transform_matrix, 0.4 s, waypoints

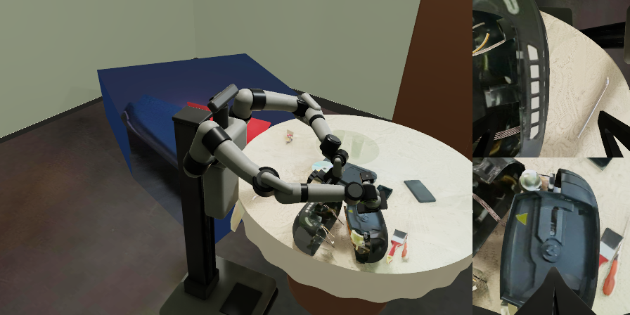R 615 50 202, -14 55 -82, 89 44 15, 0. L 411 63 176, -48 -19 -86, -88 9 47, 89. Base. Camera 712 -1231 1241, -37 74 -56, 89 45 0
right matrix: -0.443 0.886 -0.138 0.615 0.707 0.440 0.554 0.050 0.552 0.149 -0.821 0.202; gripper: 0.000
left matrix: 0.012 -0.877 -0.480 0.411 -0.978 0.090 -0.188 0.063 0.208 0.472 -0.857 0.176; gripper: 0.089
base: 0.000 0.000 0.000

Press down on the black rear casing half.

right matrix: -0.428 0.895 -0.126 0.629 0.717 0.421 0.556 0.040 0.551 0.147 -0.822 0.161
left matrix: 0.039 -0.823 -0.567 0.414 -0.981 0.078 -0.180 0.064 0.192 0.563 -0.804 0.147
